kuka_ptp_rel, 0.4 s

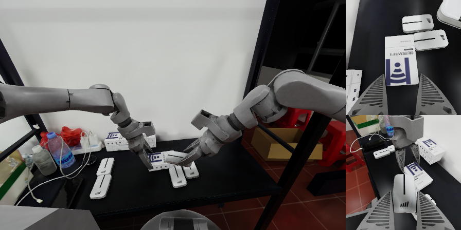R joints -26 -63 -54 -135 77 -67 10, 177 3 151, 20 59 -78, 95 -33 0, 61. L joints -5 62 103 -108 -39 43 -45, 269 166 40, 11 -32 -94, -98 -17 -6, 87. Base. Camera -241 27 557, 89 4 -46, 5 -100 -1

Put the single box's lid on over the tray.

R: GRIP(54.8)
L: PTP_REL {A1 -0.43, A2 0.57, A3 0.68, A4 -1.20, A5 1.14, A6 -0.57, A7 -1.01}
L: GRIP(82.6)
